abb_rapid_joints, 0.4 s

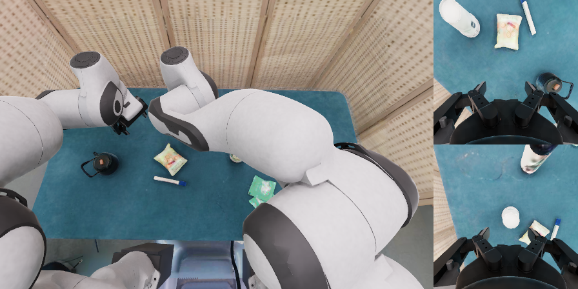R joints 18 25 15 -106 -10 130 84, 547 87 167, 1 -1 -100, -100 2 -1, 85. L joints -8 7 13 -132 -3 139 86, 519 296 165, 0 -1 -100, -84 55 0, 85. Camera 173 -28 869, 37 1 -93, 6 -100 1
T_ROB_R: MoveAbsJ [17.8,25.2,15.5,-105.5,-9.5,130.0,84.3], vmax, fine, tool0;
T_ROB_R: g_MoveTo 84.7;
T_ROB_L: MoveAbsJ [-7.9,7.0,13.4,-132.2,-2.9,138.8,85.5], vmax, fine, tool0;
T_ROB_L: g_MoveTo 84.7;

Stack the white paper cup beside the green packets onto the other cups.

T_ROB_R: MoveAbsJ [17.0,23.6,16.3,-106.6,-8.6,128.9,83.4], vmax, fine, tool0;
T_ROB_R: g_MoveTo 84.9;
T_ROB_L: g_MoveTo 84.9;
